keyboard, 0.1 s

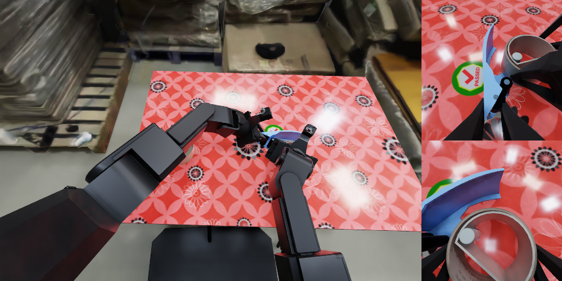R 262 545 257, 34 78 53, 84 1 -54, 83. L 181 532 317, 82 57 3, 4 0 -100, 19. Base. Camera 576, 2 87 49, 100 -2 0

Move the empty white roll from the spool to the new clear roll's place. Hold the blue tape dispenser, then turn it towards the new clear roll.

R> d3 r1 w3 q2 x41 L> d1 x19
